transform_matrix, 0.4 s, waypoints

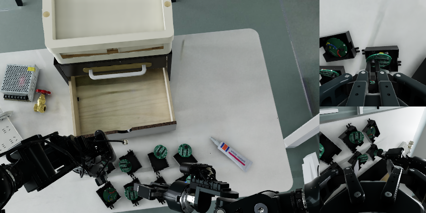R 271 6 127, 31 69 -65, -2 69 73, 61. L 345 134 50, -3 -17 -98, 93 36 -9, 11. Camera 193 -29 1048, 32 -3 -95, -10 -100 0
right matrix: -0.950 -0.018 0.311 0.271 0.214 0.687 0.694 0.006 -0.226 0.726 -0.649 0.127; gripper: 0.061
left matrix: -0.369 0.929 -0.026 0.345 0.917 0.359 -0.172 0.134 -0.151 -0.088 -0.985 0.050; gripper: 0.011

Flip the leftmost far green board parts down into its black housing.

right matrix: -0.596 -0.735 0.323 0.286 -0.409 0.624 0.665 -0.010 -0.691 0.264 -0.673 0.138; gripper: 0.062
left matrix: -0.721 0.681 0.126 0.327 0.526 0.657 -0.540 0.092 -0.450 -0.323 -0.832 0.094; gripper: 0.000
